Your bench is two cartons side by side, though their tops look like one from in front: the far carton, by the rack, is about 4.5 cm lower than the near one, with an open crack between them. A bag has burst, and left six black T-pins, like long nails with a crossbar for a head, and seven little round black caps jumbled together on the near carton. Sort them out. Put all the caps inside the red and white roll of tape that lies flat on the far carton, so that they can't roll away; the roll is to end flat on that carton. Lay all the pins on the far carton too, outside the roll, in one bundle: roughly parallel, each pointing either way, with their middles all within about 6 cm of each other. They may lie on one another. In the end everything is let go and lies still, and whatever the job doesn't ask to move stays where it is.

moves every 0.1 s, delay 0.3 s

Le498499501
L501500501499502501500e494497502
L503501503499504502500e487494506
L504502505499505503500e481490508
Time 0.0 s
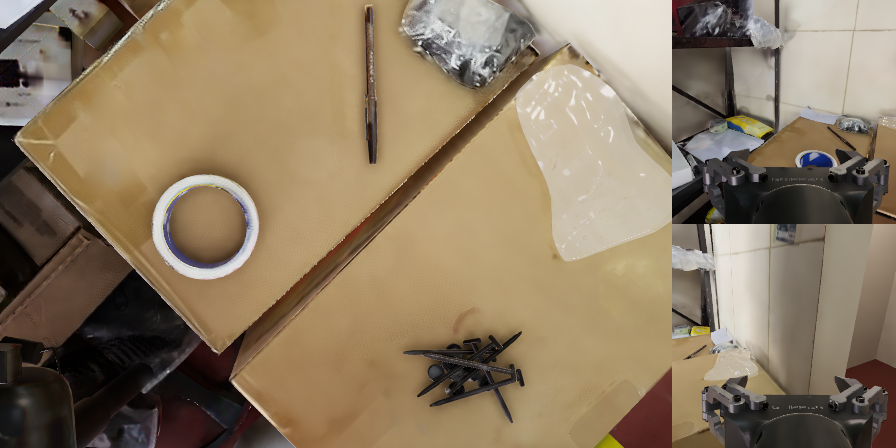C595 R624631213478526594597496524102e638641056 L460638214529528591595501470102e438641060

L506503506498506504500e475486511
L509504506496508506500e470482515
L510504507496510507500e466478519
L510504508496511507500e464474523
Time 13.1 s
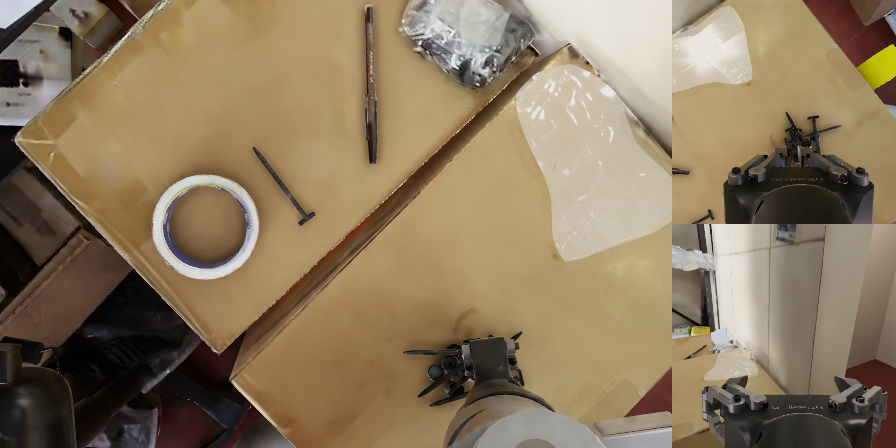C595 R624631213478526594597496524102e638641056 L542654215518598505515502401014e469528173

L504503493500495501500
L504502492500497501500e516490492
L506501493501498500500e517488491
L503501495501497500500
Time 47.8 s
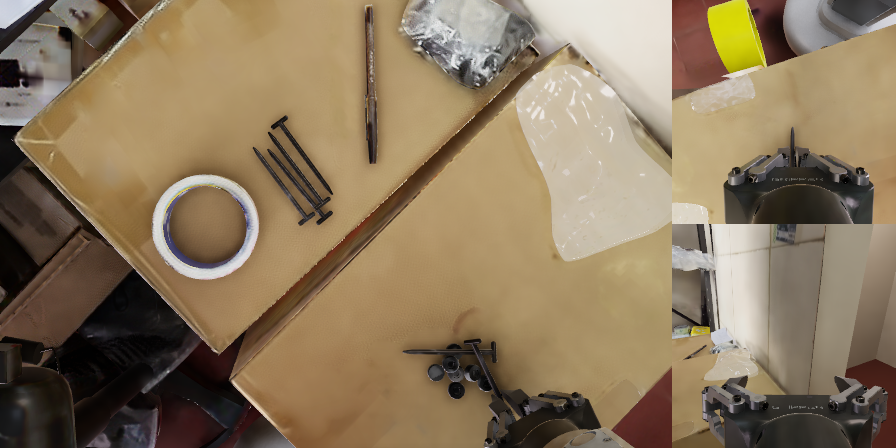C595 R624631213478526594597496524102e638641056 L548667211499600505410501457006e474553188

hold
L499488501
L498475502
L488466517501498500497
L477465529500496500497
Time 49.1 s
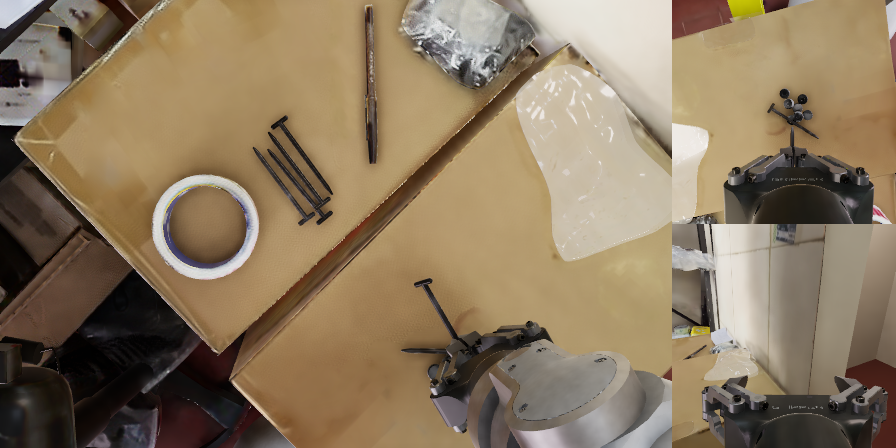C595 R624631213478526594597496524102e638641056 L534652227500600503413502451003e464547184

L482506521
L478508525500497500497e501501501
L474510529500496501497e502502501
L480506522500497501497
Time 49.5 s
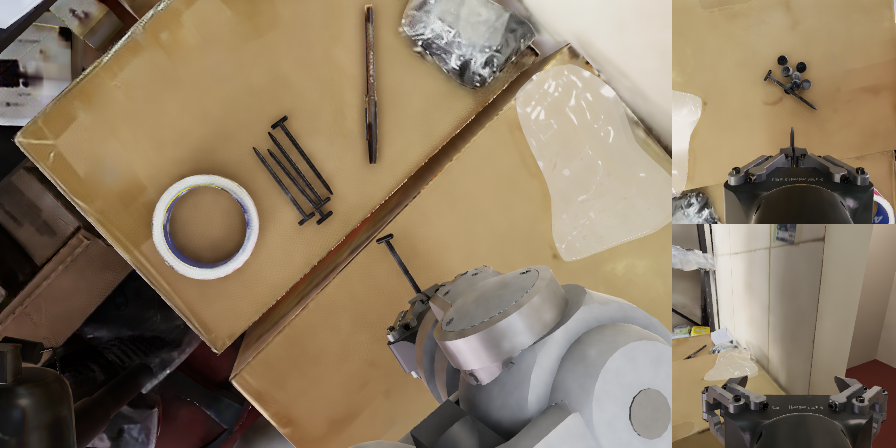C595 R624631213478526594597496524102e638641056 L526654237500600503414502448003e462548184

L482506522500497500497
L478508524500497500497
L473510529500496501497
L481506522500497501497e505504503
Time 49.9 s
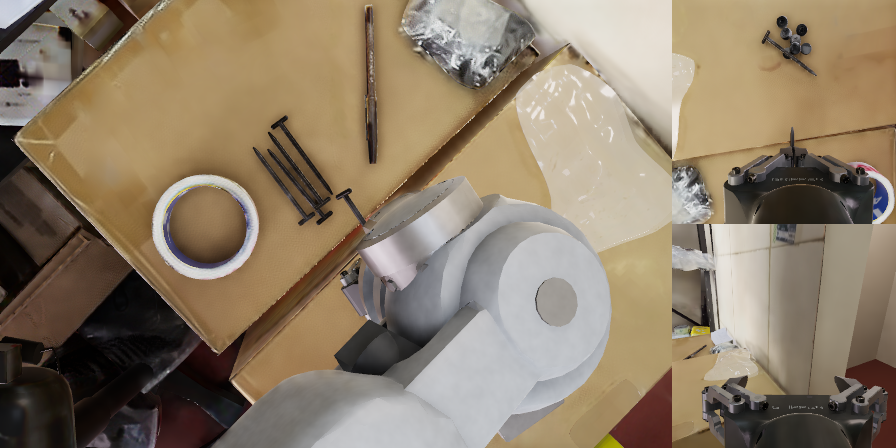C595 R624631213478526594597496524102e638641056 L519657246500600503416502445003e462549185

L483511520500497500497e507506504
L482517522500497500497
L478521524499496500497
L485516517
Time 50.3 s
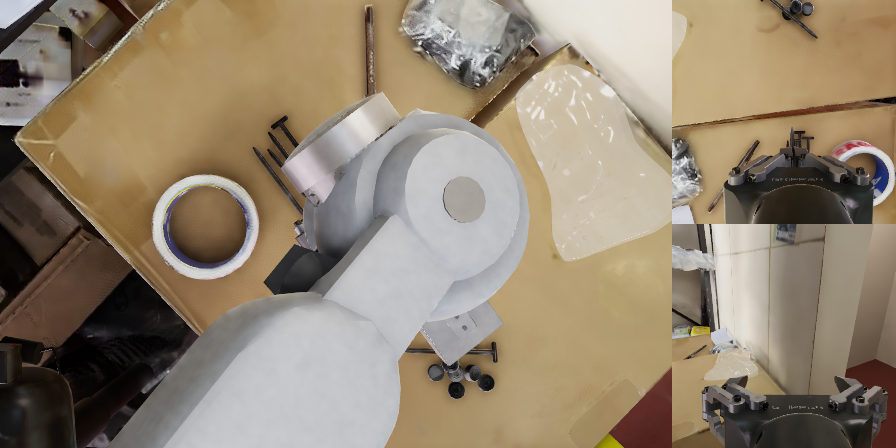C595 R624631213478526594597496524102e638641056 L510660256500600502418502442003e462554187

L493515509
L498518504
L499521500
L498517500
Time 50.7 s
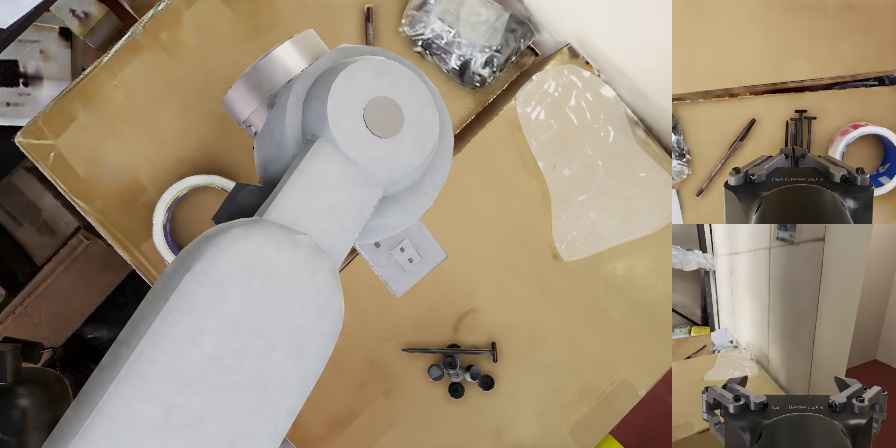C595 R624631213478526594597496524102e638641056 L504667262501600501421502439003e464559189

L499512501
L499510501
L499509501
L499509501
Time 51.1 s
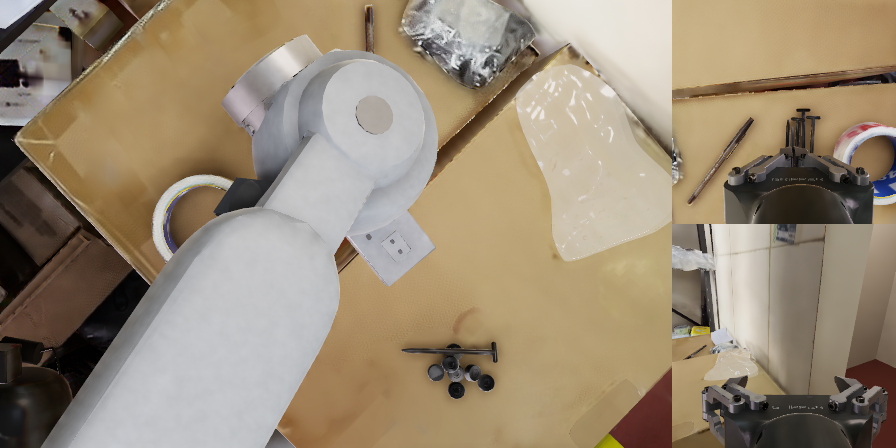C595 R624631213478526594597496524102e638641056 L504673262501600501421501439003e465562190

L499509500
L499509500
L499506500
L499503500
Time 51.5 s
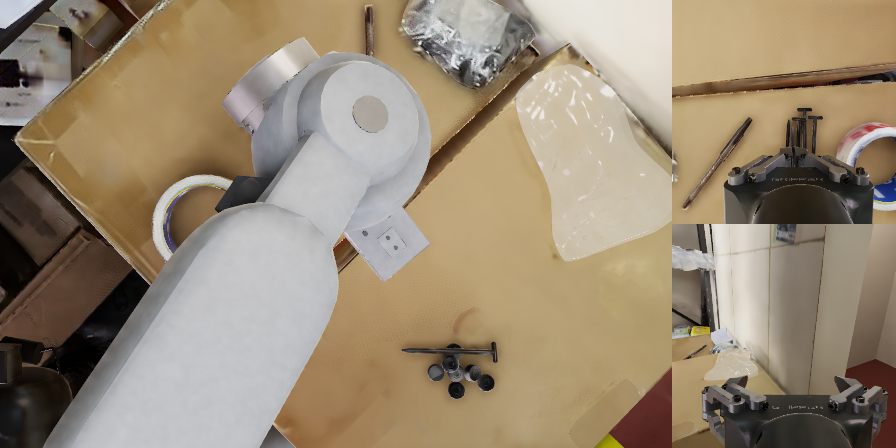C595 R624631213478526594597496524102e638641056 L504676263501600501421502439003e465564190

L500501501
hold
hold
hold
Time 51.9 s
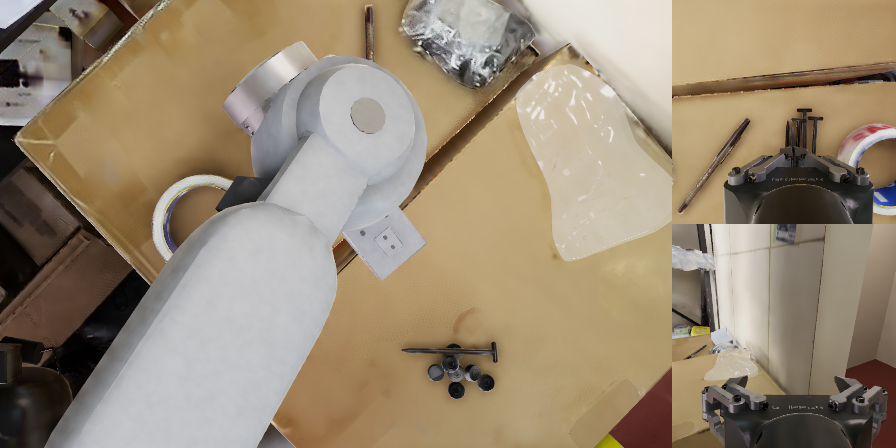C595 R624631213478526594597496524102e638641056 L504678263501600501421501439003e465565190

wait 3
L500500500500499500514
L500499500500499500511
L501485499500497500509
L501470498500495500500
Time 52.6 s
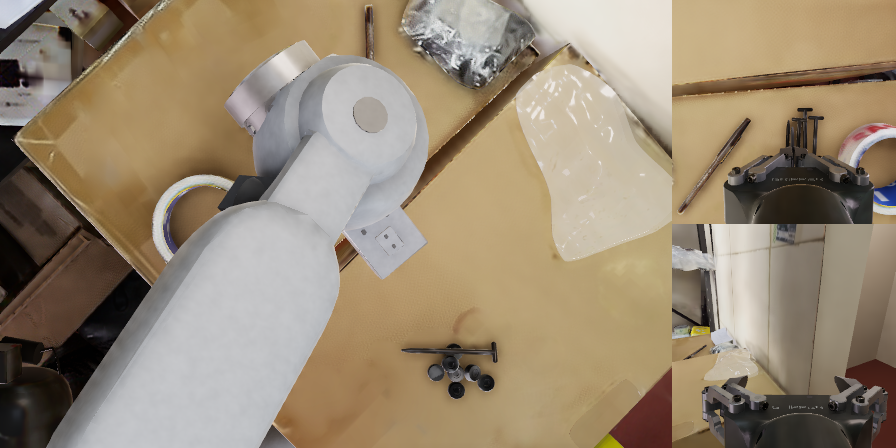C595 R624631213478526594597496524102e638641056 L504678263500600501421501439004e466565190

L508462490500489498500
L514463480500483497500
L519470470499483498500
L522473467498483498500
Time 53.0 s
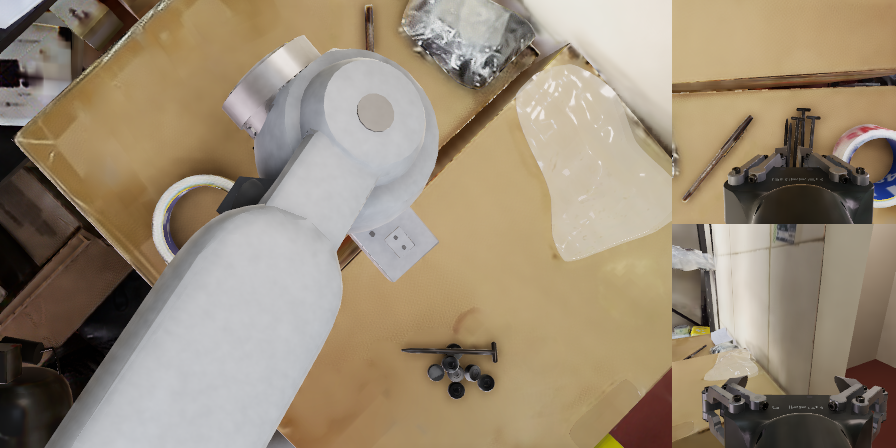C595 R624631213478526594597496524102e638641056 L504671262500600501425501434013e465561189

L521478466498485498500
L519482468499486498500
L516488475499490498500
L517493474499490498500e498485493
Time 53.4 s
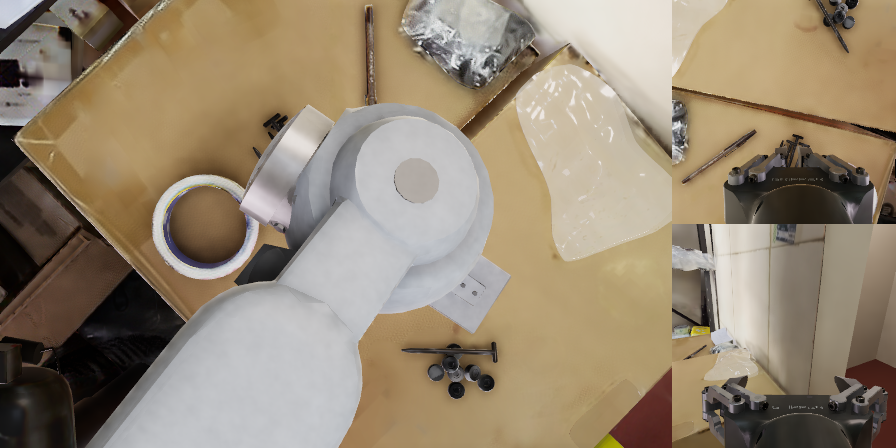C595 R624631213478526594597496524102e638641056 L510660250503600501445502417013e460552185

L518495471499486498500e498485492
L513496474499489500500
L515501473499490499500
L517502474499488498500
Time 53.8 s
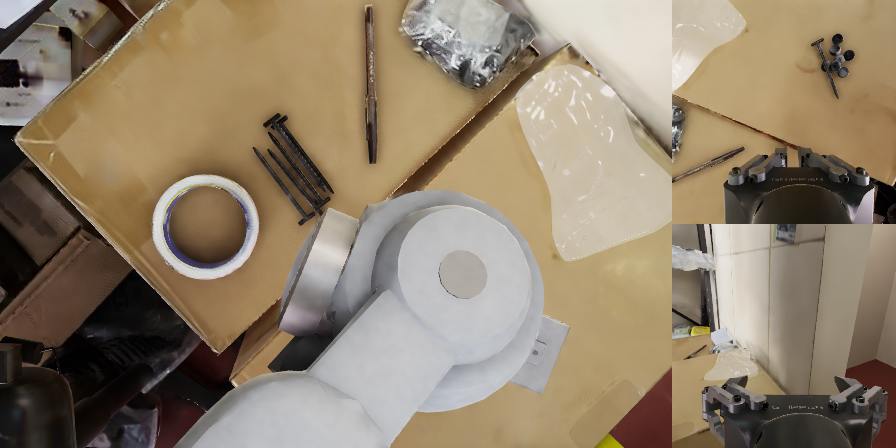C595 R624631213478526594597496524102e638641056 L518655239506600501462503408013e458547182

L516502473499490498500e504487494
L509501484499495499500e510482494
L503501488500496501500
L506502489500494500500
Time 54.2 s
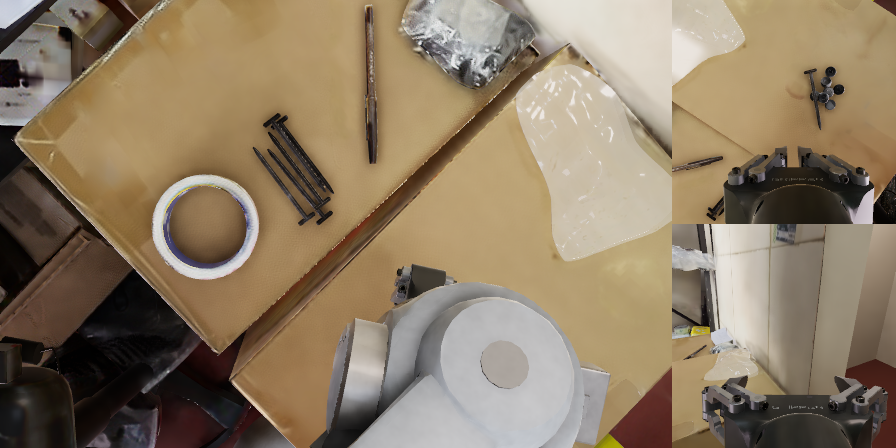C595 R624631213478526594597496524102e638641056 L524656228508600500478502402013e457544181

L508501486499495499500e507488495
L507500488499496499500e511484494
L502500492501497501500
L502501492500497500500
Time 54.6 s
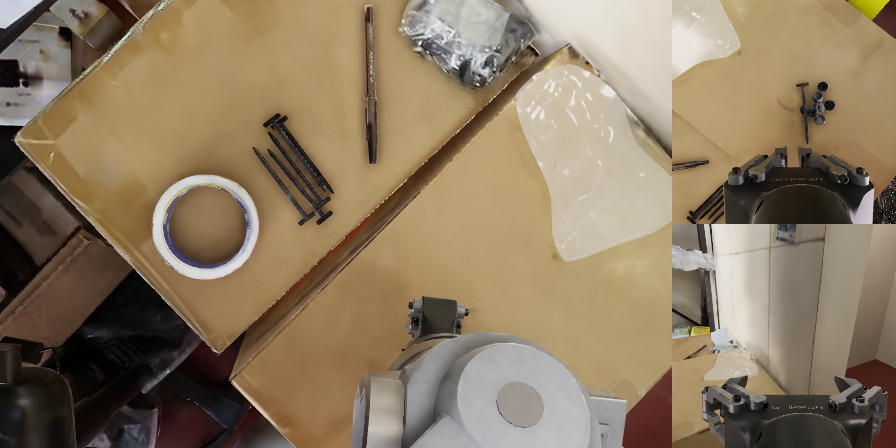C595 R624631213478526594597496524102e638641056 L528657221510600500487501401013e459540179

L504501491499497500500e511487495
L505500493e516483493
L502500494501498501500
L500500496
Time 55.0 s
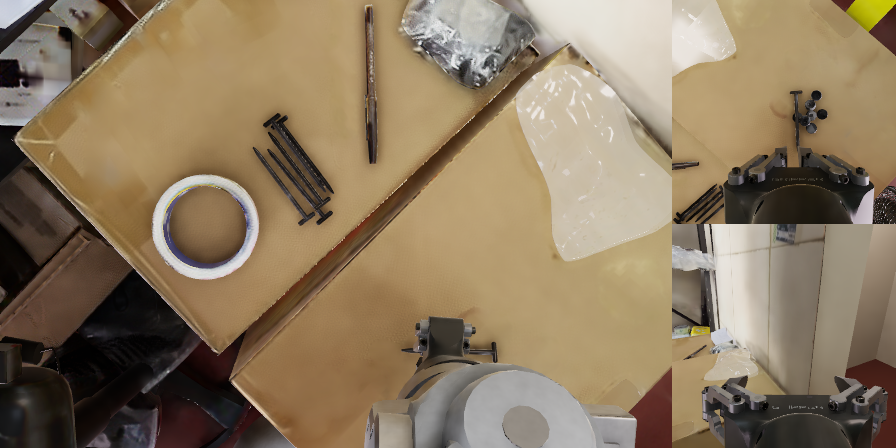C595 R624631213478526594597496524102e638641056 L529657219509600501491501400013e461536177

L500500496e504495497
Le504495497
hold
hold
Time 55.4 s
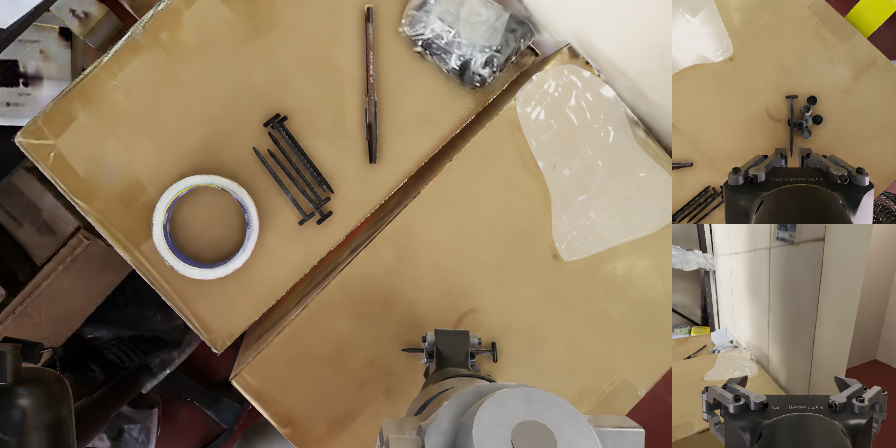C595 R624631213478526594597496524102e638641056 L531657217509600501494502400013e465533176

hold
hold
hold
hold
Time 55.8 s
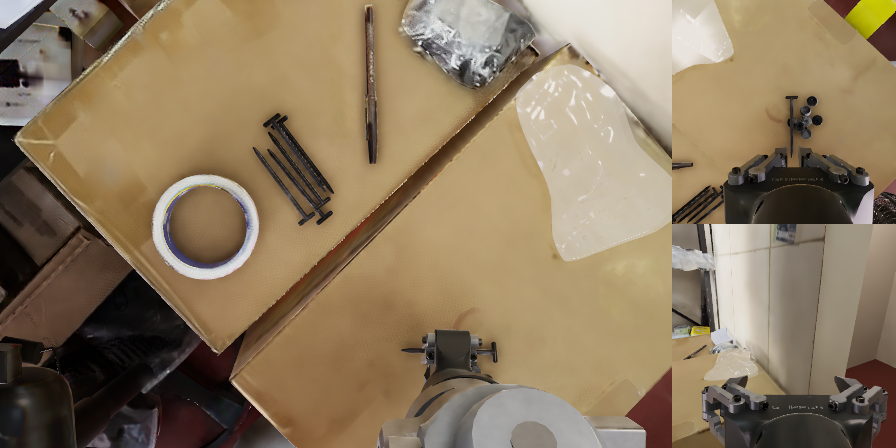C595 R624631213478526594597496524102e638641056 L531657217509600501494502400013e466532176

L501508500
L502515500
L502518498e516498502
L501514499e520493499
L498510502
L499509502
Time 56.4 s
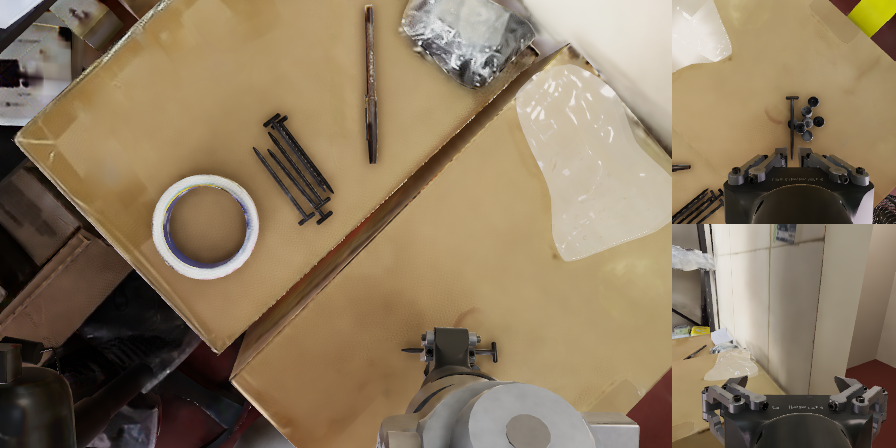C595 R624631213478526594597496524102e638641056 L531661216509600501494502400013e467533177

L501509500
L501508500e511498500
L501508501e512497500
L499506502
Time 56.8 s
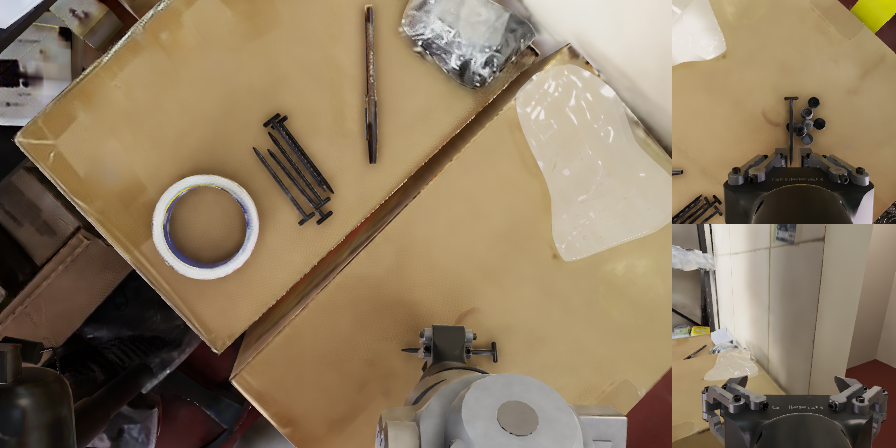C595 R624631213478526594597496524102e638641056 L531665216509600501494502400013e472532177

L499504502
L500502501
hold
hold
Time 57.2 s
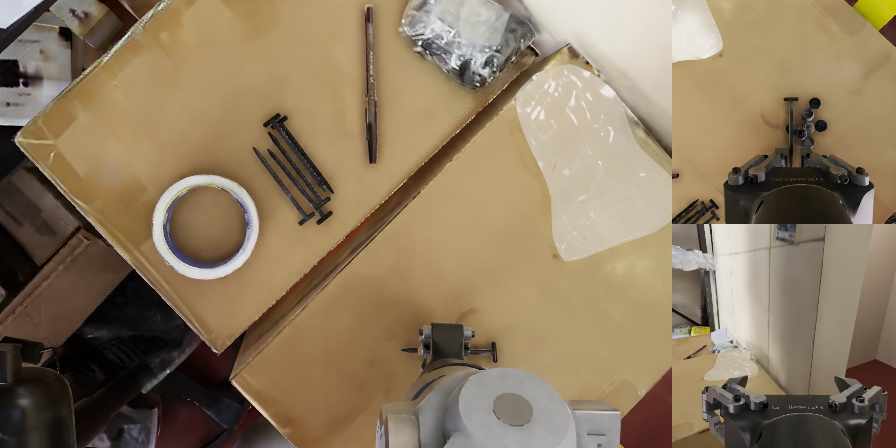C595 R624631213478526594597496524102e638641056 L532667216509600501494502400013e474532177

L500501500500500500486
L500501500500500500486
L500501500500500500492
hold
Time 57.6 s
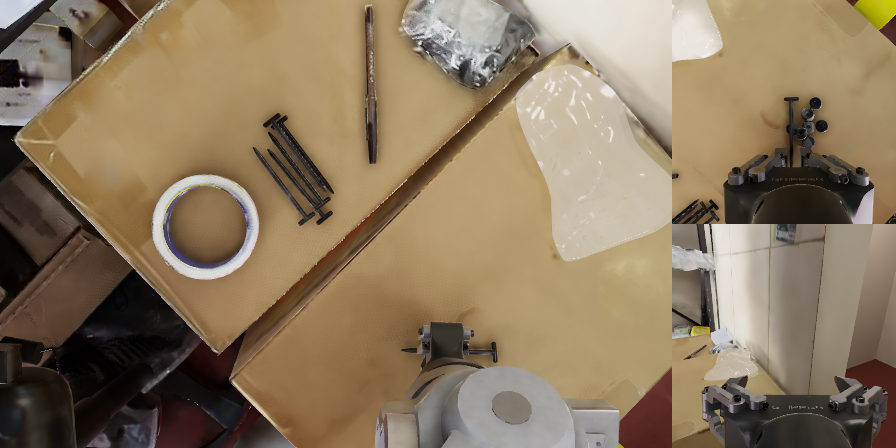C595 R624631213478526594597496524102e638641056 L532667216509600501494502400011e475532177

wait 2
L499489501
L499478501
L493467515500508500497
L486464526500515499497
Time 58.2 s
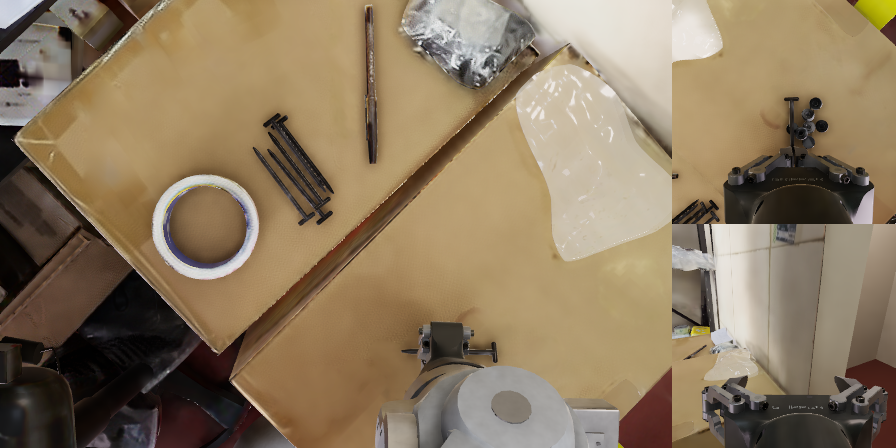C595 R624631213478526594597496524102e638641056 L532667216509600501494501400003e475531177

L481473536501514499497
L481484535501513500497
L483491530501511500497
L483497531501511500497e486519512
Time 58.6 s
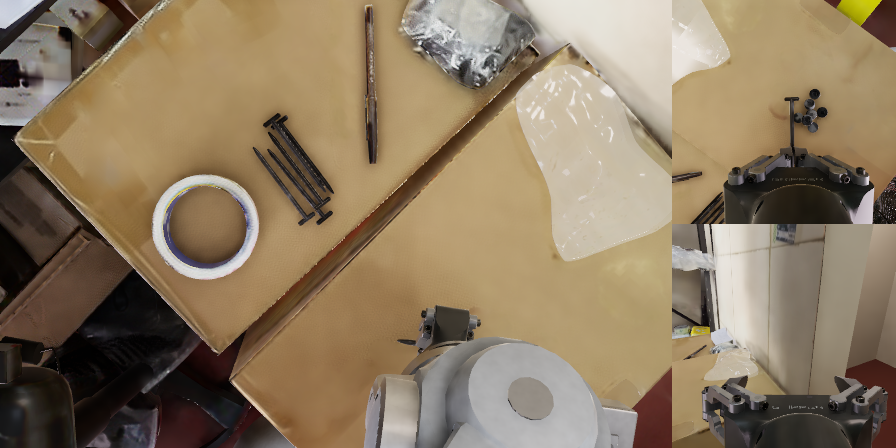C595 R624631213478526594597496524102e638641056 L528656223509600499479501402003e474528174

L482503532501512500497e485526516
L485505530500511499497
L486504530500511499497
L483505533500512499497
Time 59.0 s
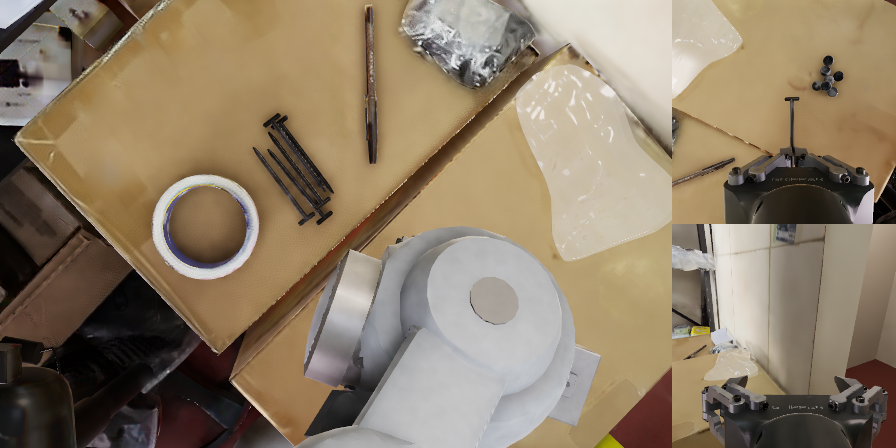C595 R624631213478526594597496524102e638641056 L520654236508600498461501408003e472532177

L482508531500511500497e497526514
L482508532501511500497e497528514
L485507532501512499497
L483506531501511499497
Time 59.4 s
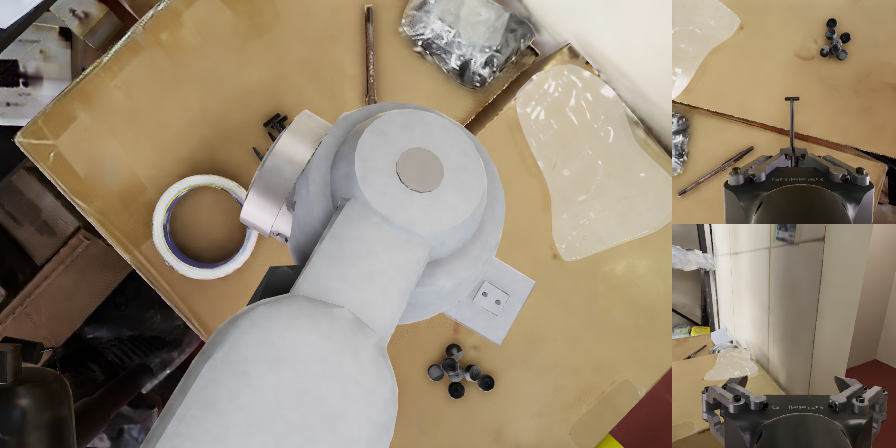C595 R624631213478526594597496524102e638641056 L513657248508600495445501417003e471542183

L485512529501511500497
L486518527501512500497
L488519523500511500497
L492509515501505500497
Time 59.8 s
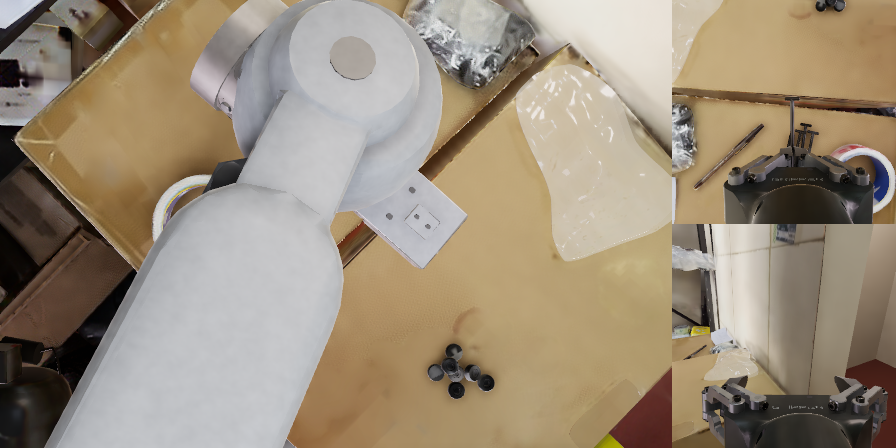C595 R624631213478526594597496524102e638641056 L507662260508600494431501428003e472553188

L497509509501501500497
L500512504
L499517500500501500497e495514503
L499513500e494512502
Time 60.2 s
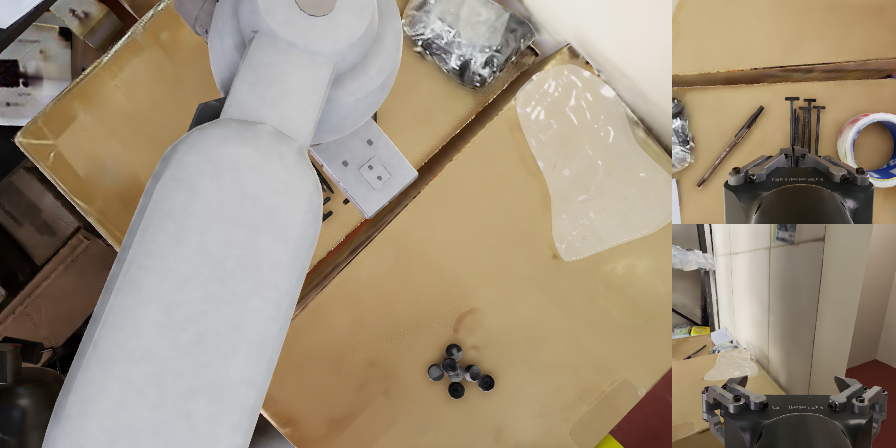C595 R624631213478526594597496524102e638641056 L503668268507600493422501437003e476563192

L502509501
L501508501
L500507502500501500497
L500506501
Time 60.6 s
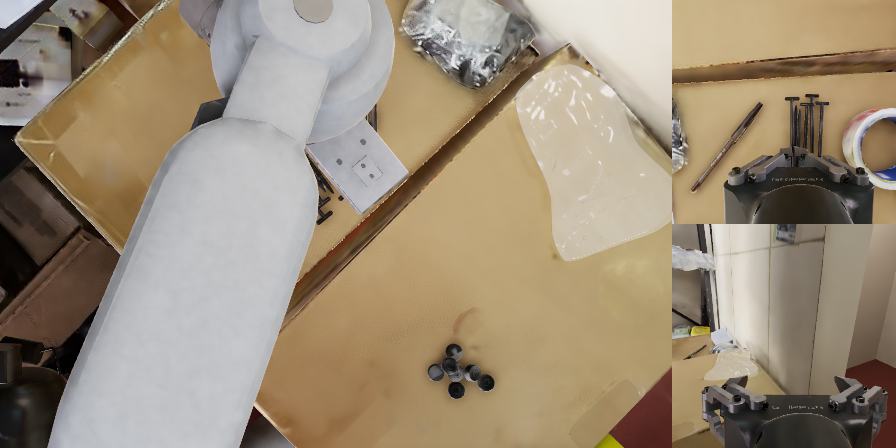C595 R624631213478526594597496524102e638641056 L503675268507600493422501438003e475567192

L500506501
L500505501
L499503501e495504500
Le495503500
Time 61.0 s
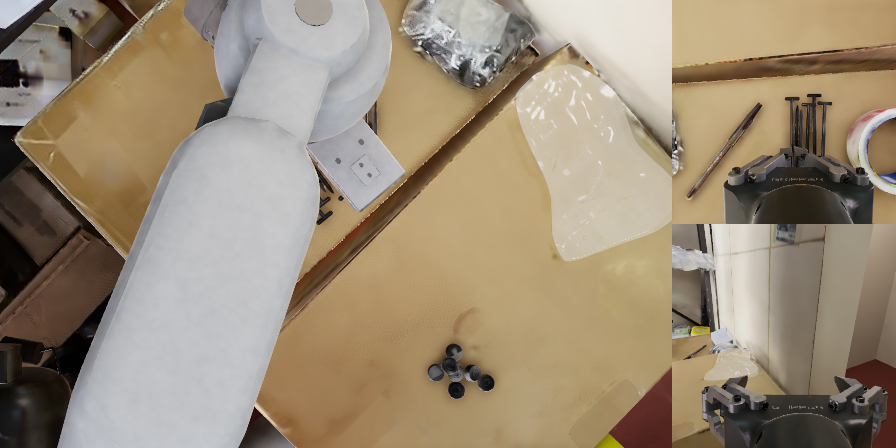C595 R624631213478526594597496524102e638641056 L503677268507600493421501439003e476570193

hold
L499498501
L499499501
hold
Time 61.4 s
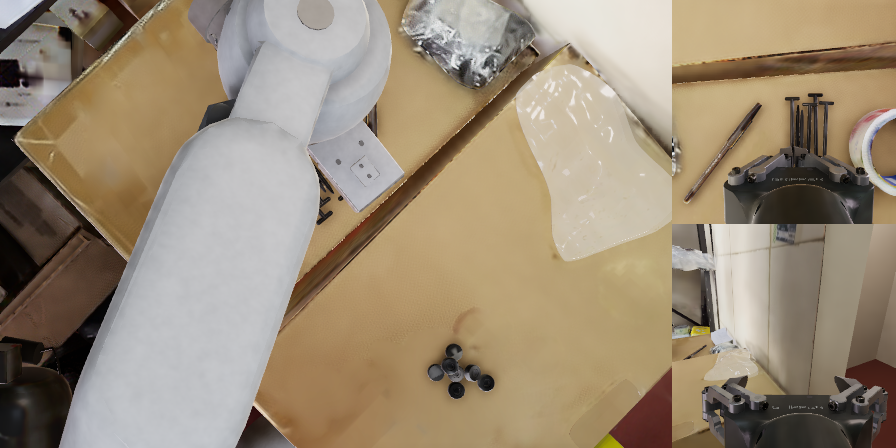C595 R624631213478526594597496524102e638641056 L503679268506600493421501439003e475571193

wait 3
L500499500500500500514
L500499500500500500511
L501483498501500500509
L503467496
L516460482
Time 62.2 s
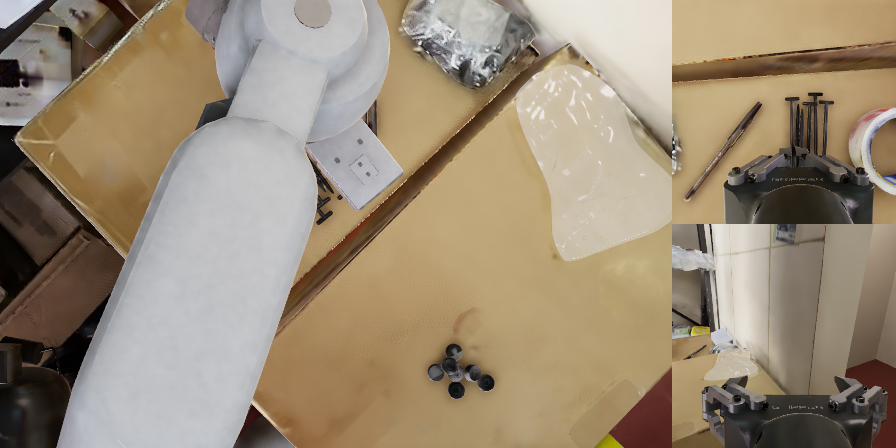C595 R624631213478526594597496524102e638641056 L503679269507600493421501439008e475570193

L528465467501500501500
L530476461
L527484464500502501500
L521488468
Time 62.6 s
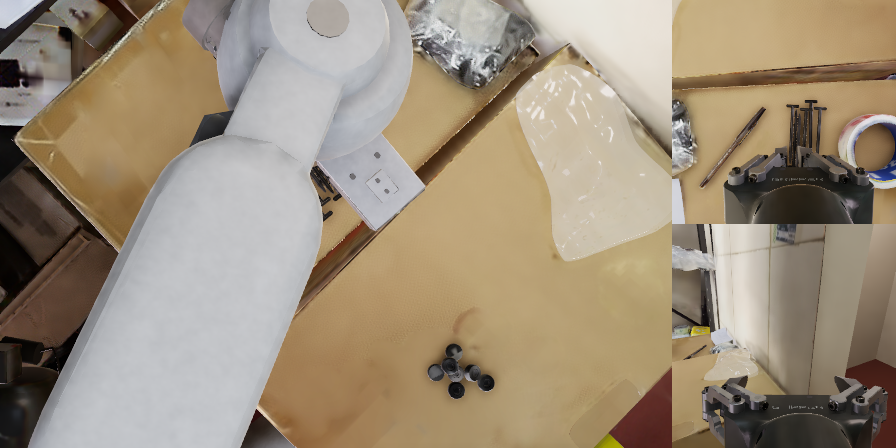C595 R624631213478526594597496524102e638641056 L505666265506600496422502437013e471561190

L515491477
L516492478501500500500
L519492475
L523490468501501501500
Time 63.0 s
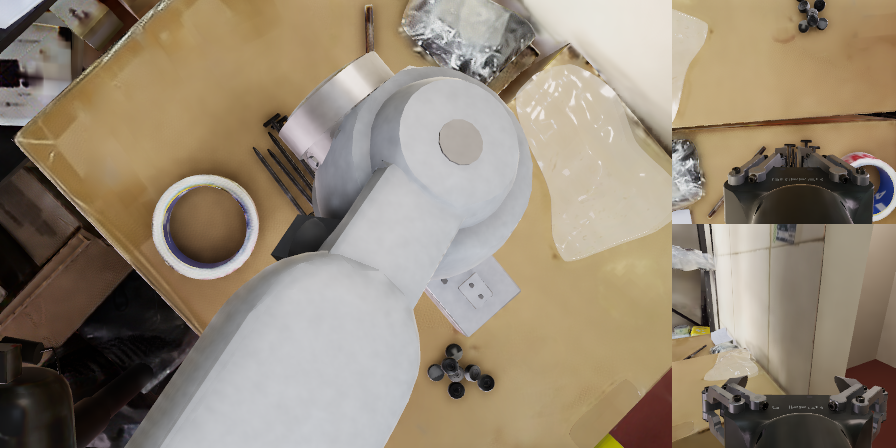C595 R624631213478526594597496524102e638641056 L515659253504600496422501438013e469549186

L517493477
L518498476e499497498
L520501473500500501500e499498499
L525502466
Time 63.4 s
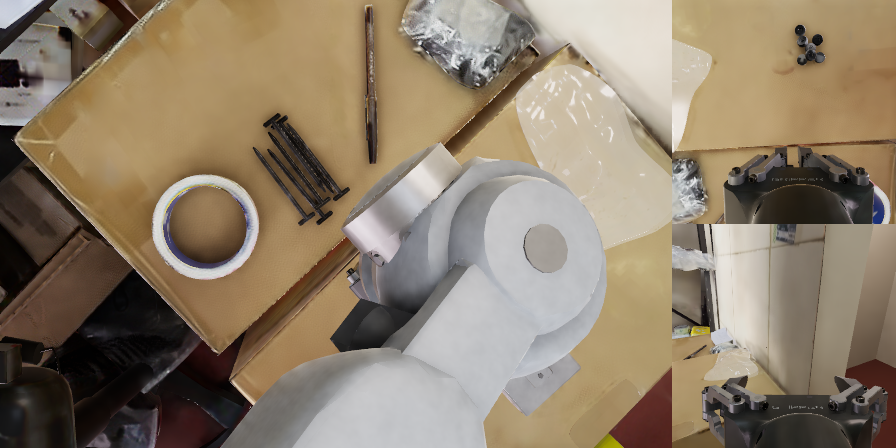C595 R624631213478526594597496524102e638641056 L522655244504600498423502437013e469543183

L518501476500501501500
L517502477
L520503473501500501500
L523504468e504501501
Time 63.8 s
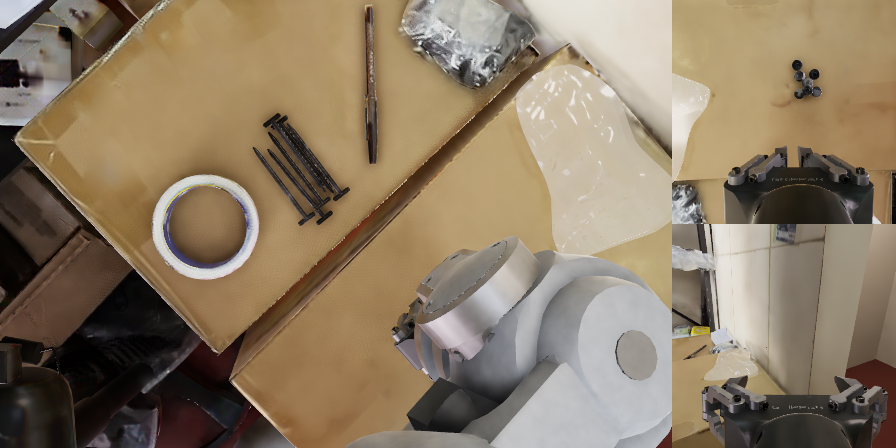C595 R624631213478526594597496524102e638641056 L529655234502600499423501436013e469541182

L518503476501501501500e500505503
L514504480
L512503481
L512502482
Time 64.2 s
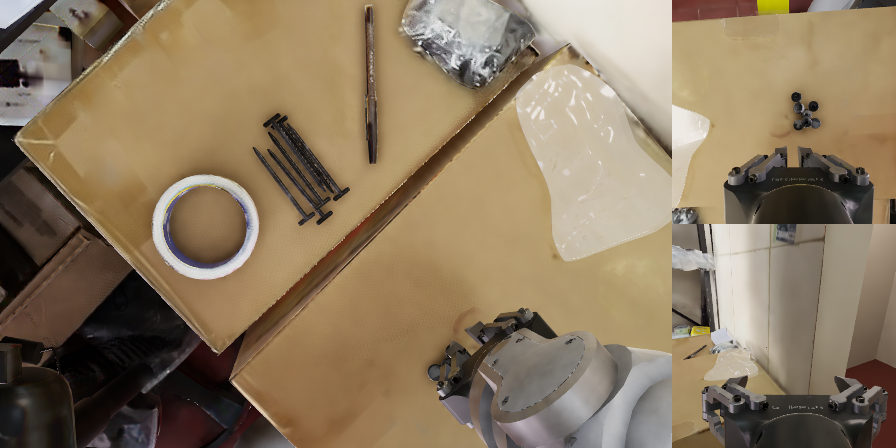C595 R624631213478526594597496524102e638641056 L537655224501600501423502436013e472539182

L510502486
L509501489501500501500e499508504
L507501491e497510505
L507502489
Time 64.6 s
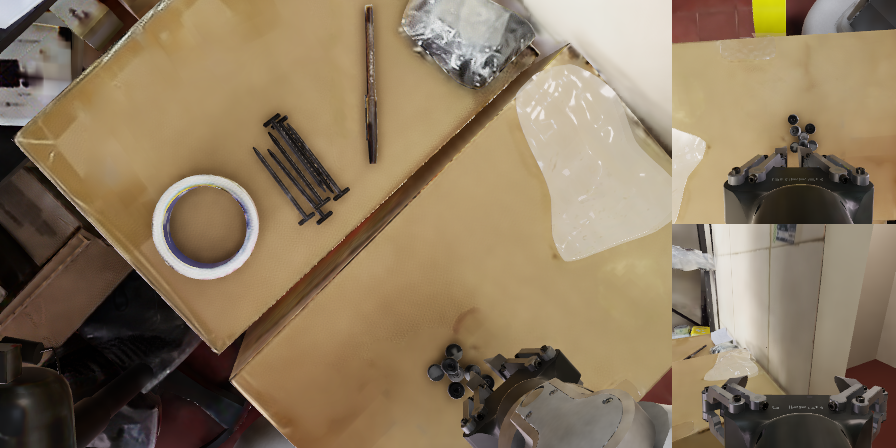C595 R624631213478526594597496524102e638641056 L541656218501600501424501436013e472540182

L504502492
L505501492
L506502492
L505501494e499506503
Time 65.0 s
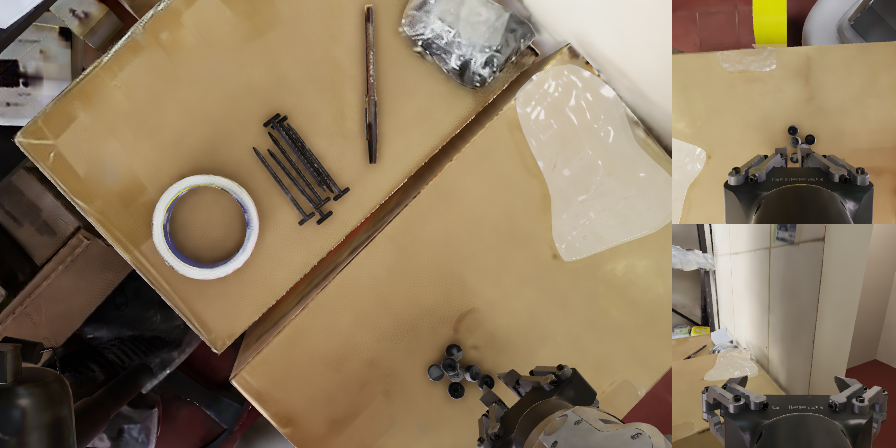C595 R624631213478526594597496524102e638641056 L543656215500600502424501435013e472543184

L502501496e498506503
L501501497
hold
hold
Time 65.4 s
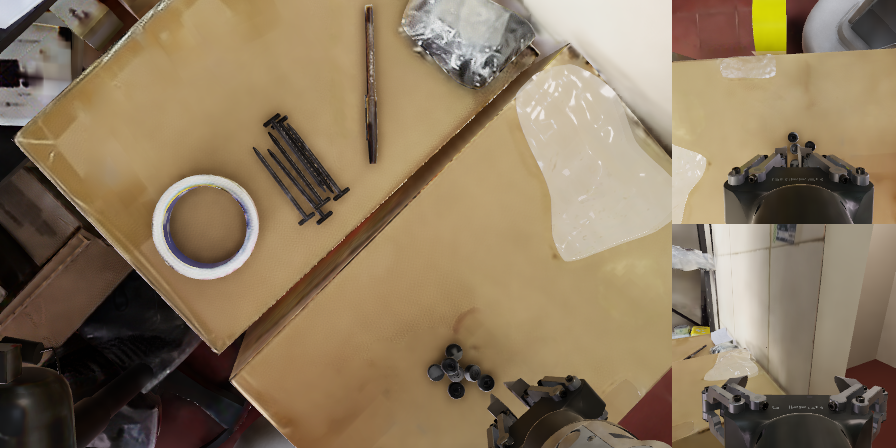C595 R624631213478526594597496524102e638641056 L545656213500600502424501435013e473543184

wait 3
L500509499500500500508
L500516498500500500508
L499518498500500500506
L498515500
L498512501
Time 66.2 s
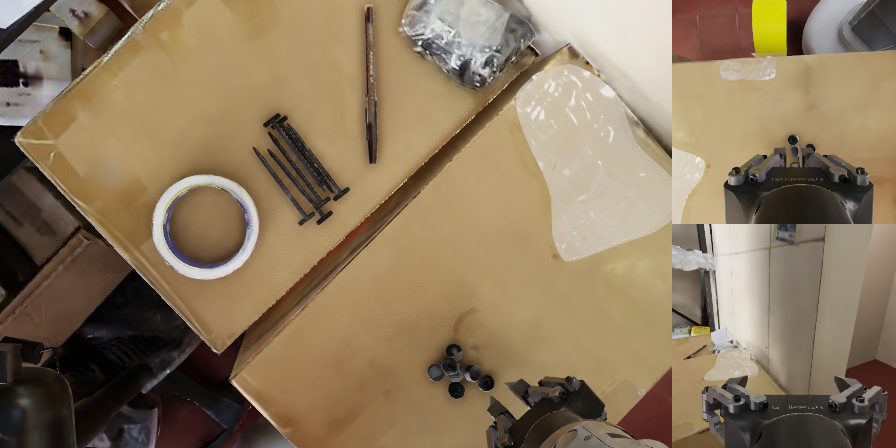C595 R624631213478526594597496524102e638641056 L545658213501600502424502435017e472545185

L499510501
L499508500e498512505
L499508501e497513505
L500508499
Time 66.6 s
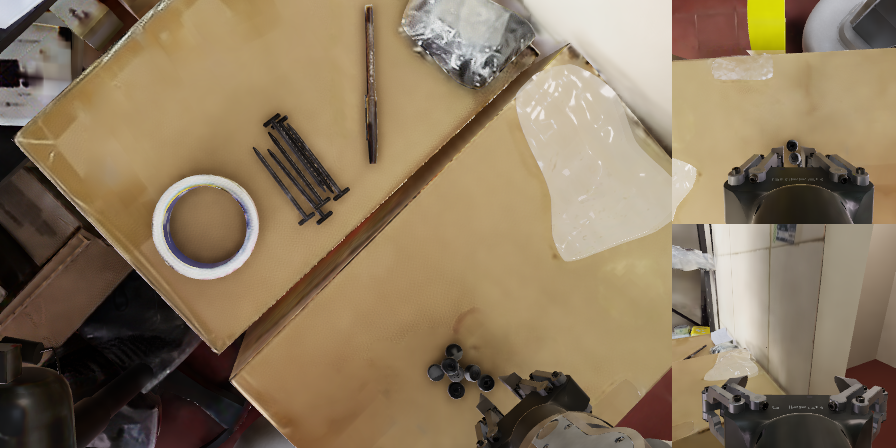C595 R624631213478526594597496524102e638641056 L545664212501600502424502435021e473548186

L500506500
L500503502
L499501502
L499501502
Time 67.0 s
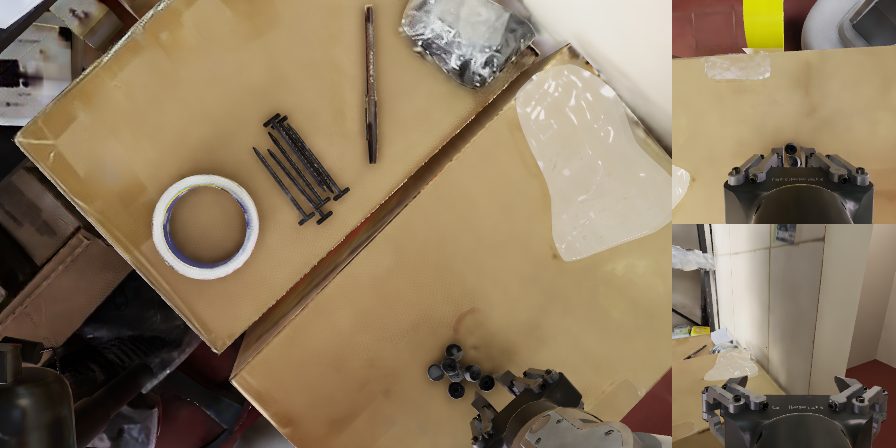C595 R624631213478526594597496524102e638641056 L545667212500600501424501435021e472551188

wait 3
L499501501500500500479
L500501500500500500479
L500501500500500500487
L500500501500500500487
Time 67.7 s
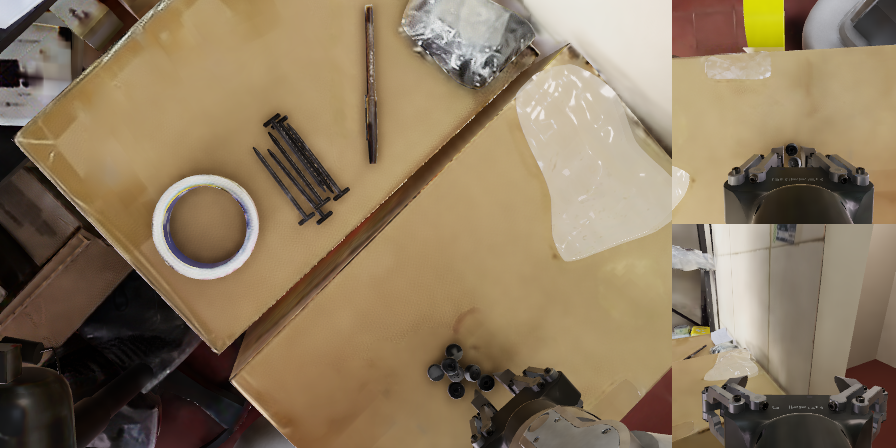C595 R624631213478526594597496524102e638641056 L545667212500600502424501435017e472552188

L500500500500500500487
hold
L499489500
L498477501
L486467509
L474466516
L467475519
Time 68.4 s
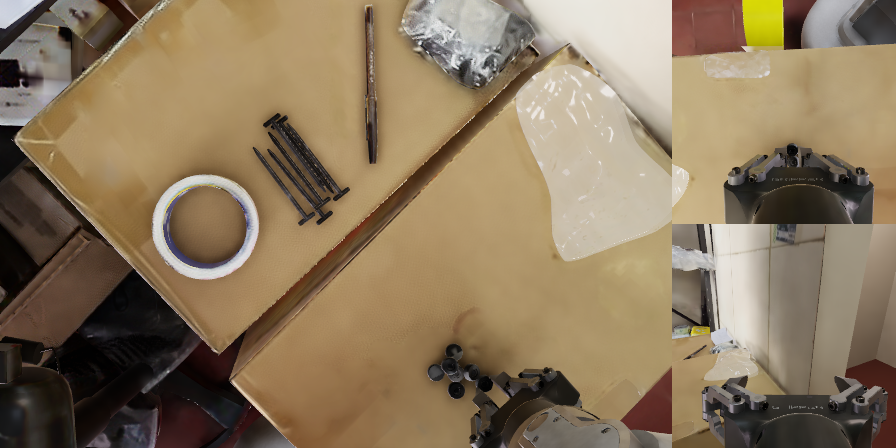C595 R624631213478526594597496524102e638641056 L544664213500600502424501435014e470550187

L468485518500499501490
L468490517
L481493512
L480498512501498500490e491492493
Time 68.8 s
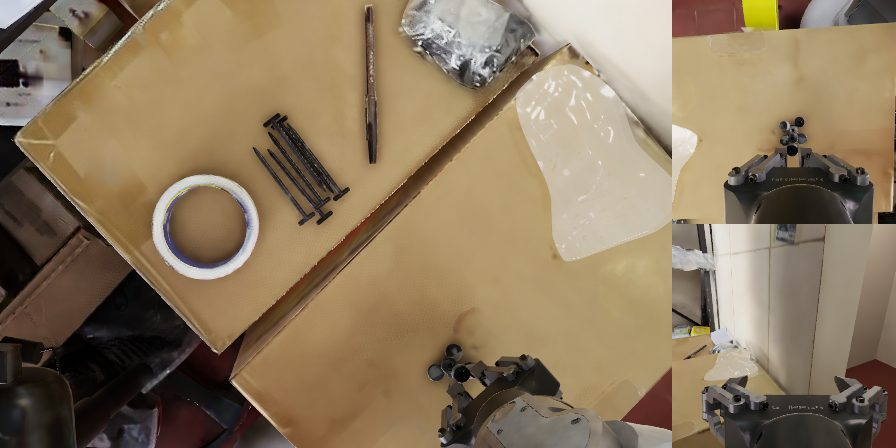C595 R624631213478526594597496524102e638641056 L534654218500600501424501436014e463545183

L474502513e489492492
L466502518
L480501512
L481502512
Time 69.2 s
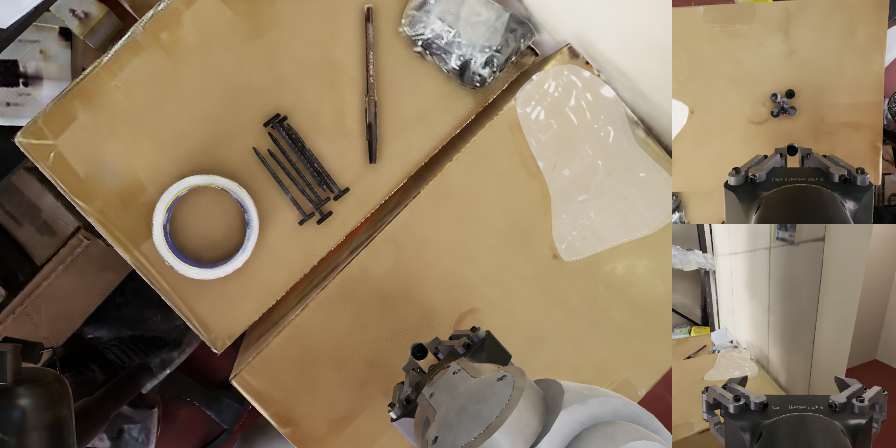C595 R624631213478526594597496524102e638641056 L525653224500600502424501435014e458544181

L475505514
L466507518e488499494
L479505511e496495496
L480503512500498500490
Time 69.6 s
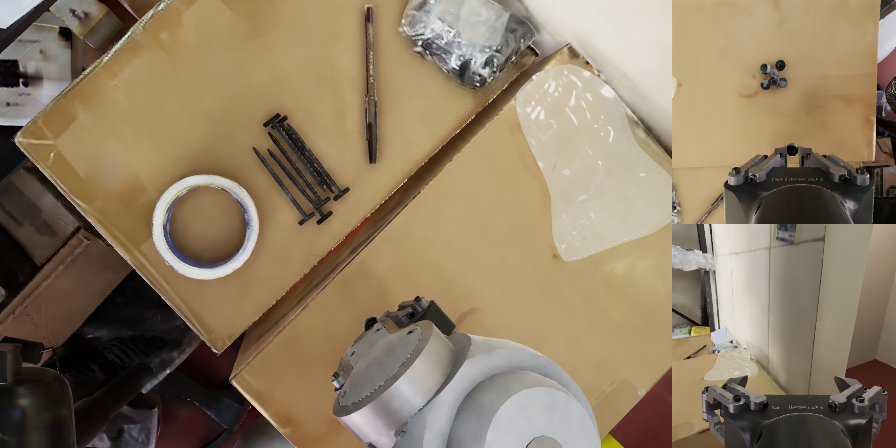C595 R624631213478526594597496524102e638641056 L515654229500600502424501435014e453543179

L475504515
L467506519
L480504512
L480504512
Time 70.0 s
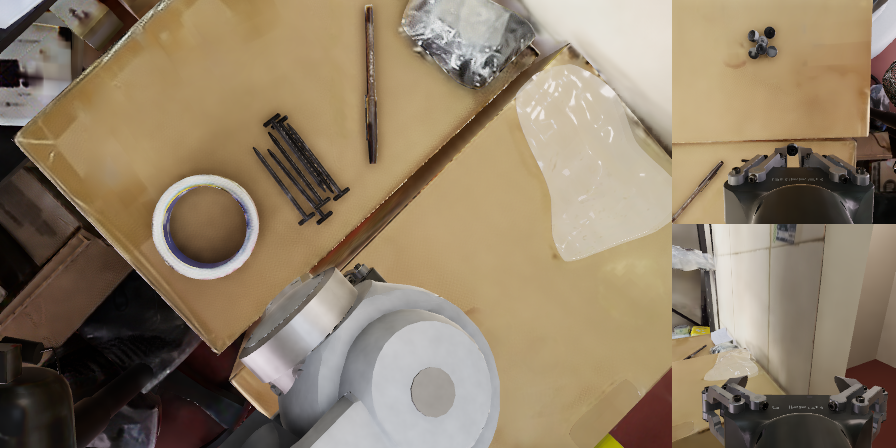C595 R624631213478526594597496524102e638641056 L505657235500600502425501434014e450544177

L475506514e495500498
L466508518e494502498
L479503512
L482509512501498500490
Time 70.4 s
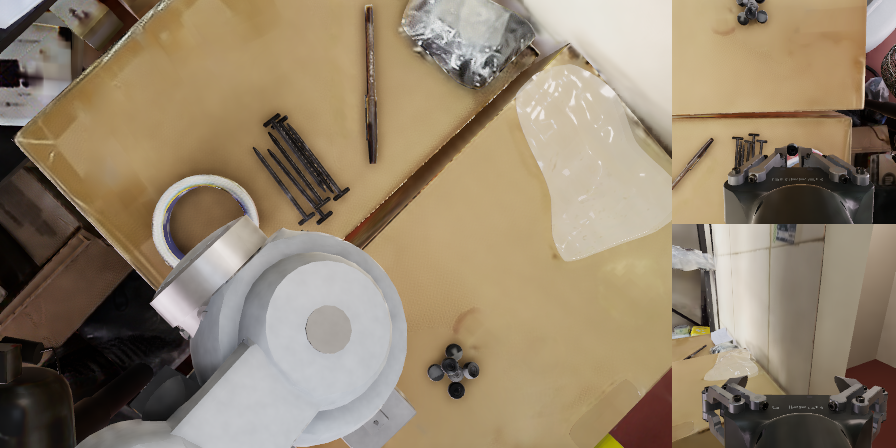C595 R624631213478526594597496524102e638641056 L495659240500600501425501434014e446546177

L480518512
L474522513
L484512509
L494512505
